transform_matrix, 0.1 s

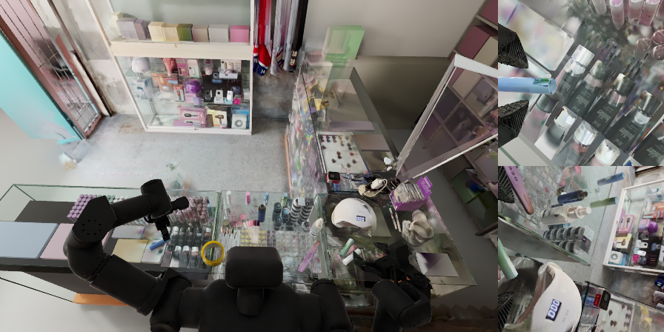R 267 -444 177, 76 29 -59, 37 -93 3, 95. L 330 417 65, -8 14 -99, -81 -58 -1, 39. Camera -108 -3 1114, 64 3 -77, 4 -100 0
right matrix: 0.535 0.373 0.758 0.267 0.242 -0.927 0.285 -0.444 0.810 0.031 -0.586 0.177; gripper: 0.095
left matrix: 0.576 -0.813 -0.082 0.330 -0.801 -0.582 0.140 0.417 -0.162 -0.015 -0.987 0.065; gripper: 0.039

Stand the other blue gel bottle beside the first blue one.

left matrix: 0.557 -0.823 -0.114 0.328 -0.805 -0.569 0.170 0.416 -0.205 -0.003 -0.979 0.065; gripper: 0.040
